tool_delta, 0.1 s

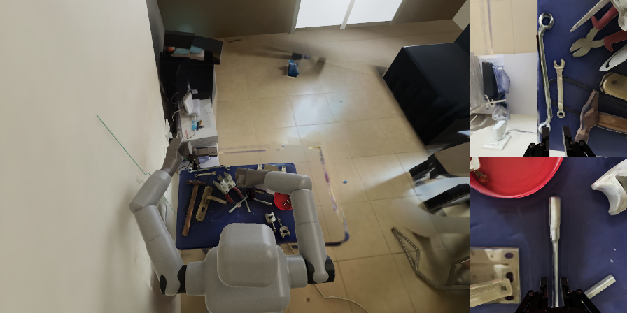R 82 1332 520, 20 98 -6, -33 1 -94, 16. L -225 1222 674, 15 97 16, 13 14 -98, 18. Camera 1348, -1 86 51, 100 2 0

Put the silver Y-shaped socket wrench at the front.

R500499501500500500484 L500500500500500500499
